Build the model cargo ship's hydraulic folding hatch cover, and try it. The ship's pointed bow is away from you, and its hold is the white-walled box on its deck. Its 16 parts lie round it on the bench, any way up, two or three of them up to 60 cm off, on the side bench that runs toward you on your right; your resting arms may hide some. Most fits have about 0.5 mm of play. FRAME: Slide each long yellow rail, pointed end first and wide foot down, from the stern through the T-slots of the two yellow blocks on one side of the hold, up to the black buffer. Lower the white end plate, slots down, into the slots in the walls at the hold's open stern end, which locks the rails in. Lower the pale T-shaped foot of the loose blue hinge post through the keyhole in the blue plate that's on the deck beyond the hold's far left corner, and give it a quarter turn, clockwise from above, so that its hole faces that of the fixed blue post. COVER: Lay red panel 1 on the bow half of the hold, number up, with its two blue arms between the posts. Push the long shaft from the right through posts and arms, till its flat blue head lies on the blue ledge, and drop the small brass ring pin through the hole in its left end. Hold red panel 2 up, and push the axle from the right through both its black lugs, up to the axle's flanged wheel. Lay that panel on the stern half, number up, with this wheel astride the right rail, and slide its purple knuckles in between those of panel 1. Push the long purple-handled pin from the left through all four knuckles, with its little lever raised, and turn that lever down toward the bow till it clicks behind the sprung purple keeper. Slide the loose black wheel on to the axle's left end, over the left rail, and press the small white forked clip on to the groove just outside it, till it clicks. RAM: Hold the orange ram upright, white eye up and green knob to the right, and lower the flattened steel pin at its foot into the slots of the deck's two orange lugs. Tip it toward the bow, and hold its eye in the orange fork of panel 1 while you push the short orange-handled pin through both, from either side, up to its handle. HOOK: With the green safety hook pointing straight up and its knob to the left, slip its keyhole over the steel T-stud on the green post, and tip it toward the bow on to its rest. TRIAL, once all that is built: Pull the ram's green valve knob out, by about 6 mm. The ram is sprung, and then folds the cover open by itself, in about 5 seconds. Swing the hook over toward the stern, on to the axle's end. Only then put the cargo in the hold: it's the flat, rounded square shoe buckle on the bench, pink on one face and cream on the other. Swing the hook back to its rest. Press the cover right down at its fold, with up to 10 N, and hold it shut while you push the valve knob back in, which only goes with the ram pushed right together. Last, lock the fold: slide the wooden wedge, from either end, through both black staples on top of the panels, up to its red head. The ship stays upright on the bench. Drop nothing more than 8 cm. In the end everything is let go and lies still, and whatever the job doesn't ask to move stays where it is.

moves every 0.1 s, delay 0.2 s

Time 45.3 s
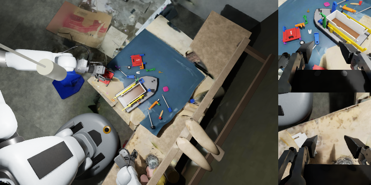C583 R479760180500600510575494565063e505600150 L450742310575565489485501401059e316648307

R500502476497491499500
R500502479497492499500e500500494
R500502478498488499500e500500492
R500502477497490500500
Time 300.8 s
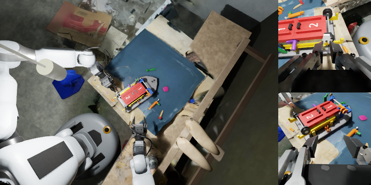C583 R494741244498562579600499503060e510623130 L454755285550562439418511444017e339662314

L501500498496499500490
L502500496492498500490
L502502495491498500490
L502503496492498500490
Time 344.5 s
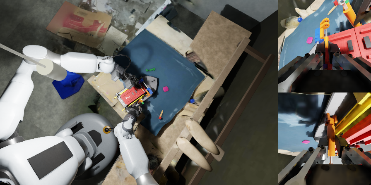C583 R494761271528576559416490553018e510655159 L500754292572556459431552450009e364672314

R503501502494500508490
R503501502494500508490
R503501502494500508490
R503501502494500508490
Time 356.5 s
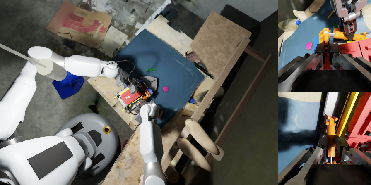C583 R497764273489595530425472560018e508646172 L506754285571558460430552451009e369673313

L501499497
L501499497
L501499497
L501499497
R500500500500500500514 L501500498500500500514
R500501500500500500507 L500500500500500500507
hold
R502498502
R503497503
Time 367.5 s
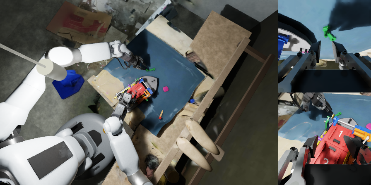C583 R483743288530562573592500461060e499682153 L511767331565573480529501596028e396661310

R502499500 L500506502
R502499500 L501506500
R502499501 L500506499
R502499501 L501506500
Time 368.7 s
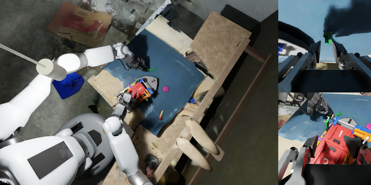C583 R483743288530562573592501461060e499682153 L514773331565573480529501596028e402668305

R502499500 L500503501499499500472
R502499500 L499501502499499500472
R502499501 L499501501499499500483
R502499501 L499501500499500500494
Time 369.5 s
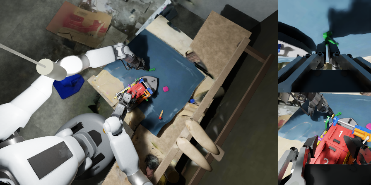C583 R483743288530562573592501461060e499682153 L515774330565573479529502596008e403669304

R502499500 L499501501
R502499500 L498501501
R502499501 L498501501
R502499501 L499501501
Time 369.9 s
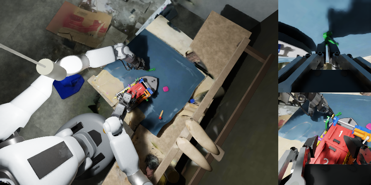C583 R483743288530562573592501461060e499682153 L515774330565573479529501596008e403669304

R502499500 L499501501
R502499500 L499501501
R502499501 L499501501
R502499501 L499501501
R502499500 L499501501
R502499500 L499501501
R502499501 L499501501
R502499501 L499501501
R502499500
R502499500
R502499501
R502499501
R502499500
R502499500
R502499501
R502499501
R502499500
R502499500
R502499501
R502499501 L499490500498499501493
R502499500 L498479500496497501493
R502499500 L498477499491493502493
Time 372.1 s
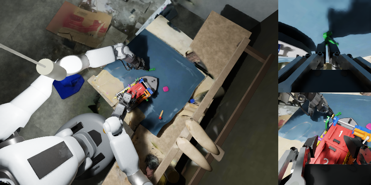C583 R483743288530562573592501461060e499682153 L514774330565573479527503596008e402668305

R502499501 L498481496487490503493
R502499501 L495486493486490504493
R502499500 L494486495487489504493
R502499500 L496485495487489504493
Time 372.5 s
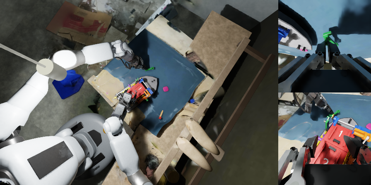C583 R483743288530562573592501461060e499682153 L511768330564573476513520597008e397664309

R502499501 L496486494486490504493
R502499501 L495486495486489504493
R502499500 L494486497487489504493
R502499500 L494486496487489504493
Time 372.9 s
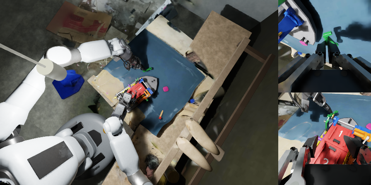C583 R483743288530562573592501461060e499682153 L508764329563572471495541591008e393662312

R502499501 L496486495486489504493
R502499501 L495487495487489504493
R502499500 L494488496487489504493e491490506
R502499500 L492488494486489505493e492489505
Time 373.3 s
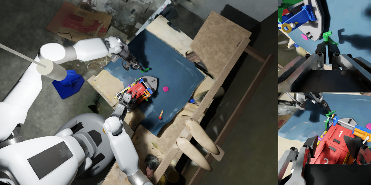C583 R483743288530562573592501461060e499682153 L504760328563571468476557579008e387661314

R502499501 L492489496487490505493
R502499501 L493488496487489504493
R502499500 L493489495487489505493
R502499500 L492489493487489505493e491489505
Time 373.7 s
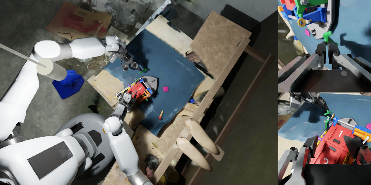C583 R483743288530562573592501461060e499682153 L500757327564568464460569560008e383658316

R502499501 L494488493487489504493e493486505
R502499501 L492490495487490505493
R502499500 L492490495487490505493
R502499500 L492489495487489505493
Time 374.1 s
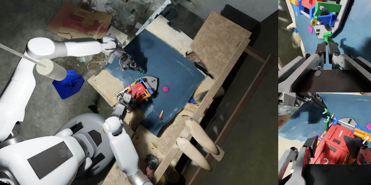C583 R483743288530562573592501461060e499682153 L496754324565565461446576536008e378655318

R502499501 L492489495487489505493
R502499501 L491490494487490505493
R502499500 L491490494487490505493
R502499500 L492489494487489505493
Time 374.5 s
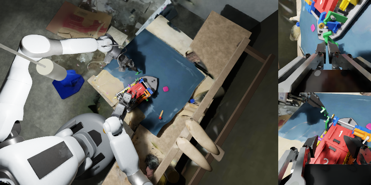C583 R483743288530562573592501461060e499682153 L492751322567562460436576510008e374651319

R502499501 L492489494487489504493
R502499501 L492489493487490504493
R502499500 L492490494487490505493
R502499500 L493489494487489505493
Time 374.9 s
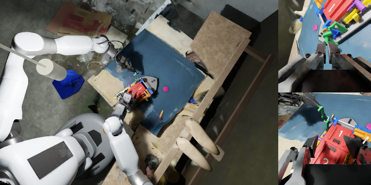C583 R483743288530562573592501461060e499682153 L488748320570558459431571484008e369647320

R502499501 L492490493487489505493
R502499501 L494493492488491504493e482503500
R502499500 L497496492490492503493e485506500
R502499500 L499497492491492503493
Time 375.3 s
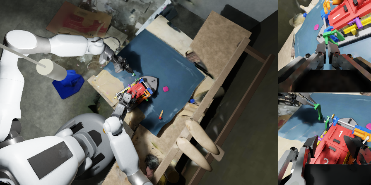C583 R483743288530562573592501461060e499682153 L484745317572556459431560460008e363646320

R502499501 L499498494495497502493
R502499501 L501497497
R502499500 L502498501
R502499500 L502498501
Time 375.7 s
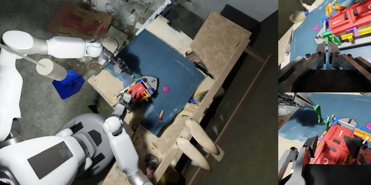C583 R483743288530562573592501461060e499682153 L483745315573554459432555451008e360647320

R502499501 L502498500
R502499501 L502498500
R502499500 L502498500
R502499500 L501498500
R502499501 L501498500
R502499501 L501498500
R502499500 L501498500
R502499500 L501498501
R502499501 L501498501
R502499501
R502499500
R502499500
R502499501
R502499501
R502499500
R502499500
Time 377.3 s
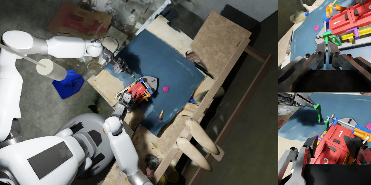C583 R483743288530562573592501461060e499682153 L484745315573554459432555451008e360647320

R502499501
R502499501
R502499500
R502499500
R502499501
R502499501 L502501498500499499493
R502499500 L504501496501498499493
R502499500 L503502494
R502499501 L501501495
R502499501
R502499500
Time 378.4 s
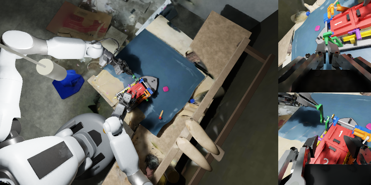C583 R483743288530562573592501461060e499682153 L485745314574554461433556450008e360647320

R502499500
R502499501
R502499501
R502499500
R502499500
R502499501
R502499501
R502499500
R502499500
R502499501
R502499501
R502499500
R502499500
R502499501
R502499501
R502499500
R502499500
R502499501
R502499501
R502499500
R502499500
R502499501
R502499501 L501500500
R502499500 L501500499
R502499500 L501500499
R502499501 L501500499500500499493
R502499501
R502499500 L500500499e495507499
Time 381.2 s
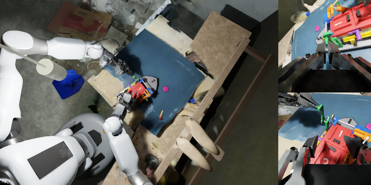C583 R483743288530562573592501461060e499682153 L486745314575554461434556451008e360648320

R502499500 L501499499e494507499
R502499501 L500499500
R502499501
R502499500 L499500501
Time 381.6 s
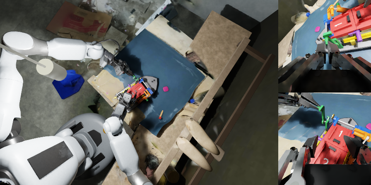C583 R483743288530562573592501461060e499682153 L486745313575553461434556451008e359650320

R502499500
R502499501 L500501501
R502499501 L500500501
R502499500 L500499502
R502499500 L500499501e495505499
R502499501 L500498501e494506499
R502499501 L500499501
R503499500 L501500500
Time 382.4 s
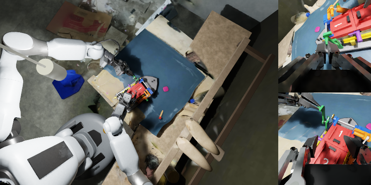C583 R483743288530562573592501461060e499682153 L486745313575554461434556451008e358651320

R502499500 L501500499
R502499501 L502500498
R502499501 L502500497
R502499501 L503500497
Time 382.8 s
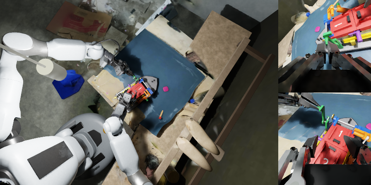C583 R483743288530562573592500461060e499682153 L486745313575554461434556451008e358651320

R502499501 L503500497
R502499501 L503500497e497506499
R502499500 L502500498e497505499
R502499500 L500500500
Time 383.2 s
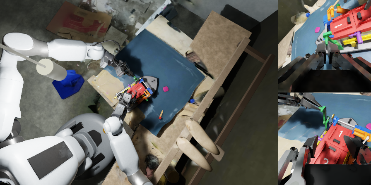C583 R483743288530562573592500461060e499682153 L487745311575554461434557451008e358652320

hold
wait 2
L501500501498500502494
L502500501496500505494
L503500502496500506494
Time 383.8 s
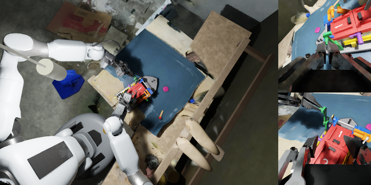C583 R483743288530562573592500461060e499682153 L487745312575554461434555449008e358653319

L503500502496500505494
L503500502496500505494
L503500502496500506494
L502500501498501503494
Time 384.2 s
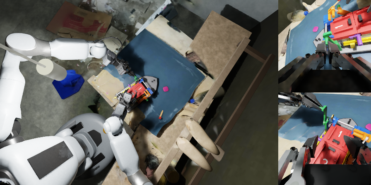C583 R483743288530562573592500461060e499682153 L488745312570557457430546446008e361653319

Le500504499
hold
hold
hold
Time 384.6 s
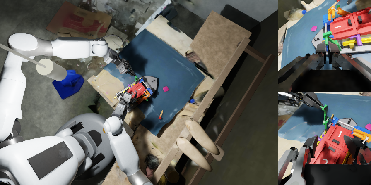C583 R483743288530562573592500461060e499682153 L488745312568558456428543446008e363653319

hold
L500500500500500500514
L500500500500501500505
L502500501496501506500
L504501503492500511500
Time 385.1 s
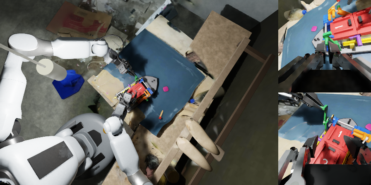C583 R483743288530562573592500461060e499682153 L489745312568558455428543446014e364653319

L507499508495499508500
L506500510495499509500
L506501510492498512500
L507498510494499508500
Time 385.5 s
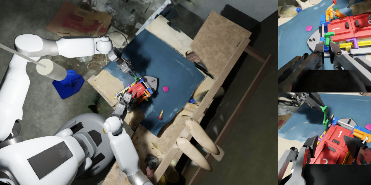C583 R483743288530562573592500461060e499682153 L489747311559562448422525443012e372654319

L505501511495499509500
L503504509493499512500
L505502507494499509500
L502502509498498504500
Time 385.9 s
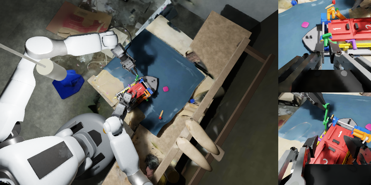C583 R483743288530562573592500461060e499682153 L491747312549564441419507441012e381656317

L499501507
L499500502
hold
hold
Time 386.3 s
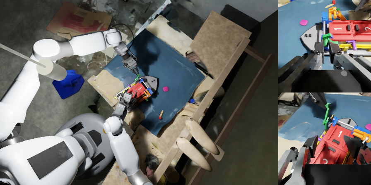C583 R483743288530562573592500461060e500680153 L491747314547565440420503440012e386657315

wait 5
R504497495496494498500 L494492508
R509495490491487496500 L488483515
R516495489490485495500 L488480519500500499540
R516499489490484495500 L490482515500500499540
R518503488490484495466e518453501 L495491508500500500537
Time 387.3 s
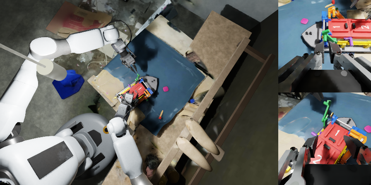C583 R486742285522568570597493476060e504672151 L487743319547565440420502440023e383655316

R520504488490485495466e517449506 L500496503500500500518
R521504488489485494476 L502499499500501499507
R520506487489485494493 L502499499
R520505488490485494500e507455514
